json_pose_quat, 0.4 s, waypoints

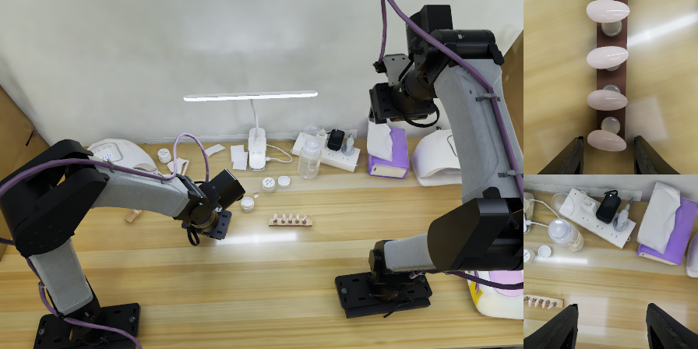R 259 -331 301, 46 1 -89, 1 -100 0, 45. L 213 54 17, 34 -5 -94, -38 -92 -9, 32. Camera -222 -15 781, 60 -8 -79, -13 -99 0
{"right": {"position": [0.259, -0.331, 0.301], "rotation": [0.001, -0.971, -0.006, -0.237], "gripper": 0.045}, "left": {"position": [0.213, 0.054, 0.017], "rotation": [0.011, -0.964, 0.197, -0.176], "gripper": 0.032}}

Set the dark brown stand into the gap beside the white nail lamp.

{"right": {"position": [0.232, -0.283, 0.276], "rotation": [-0.012, -0.963, 0.041, -0.265], "gripper": 0.038}, "left": {"position": [0.210, 0.056, 0.047], "rotation": [0.010, -0.964, 0.197, -0.176]}}
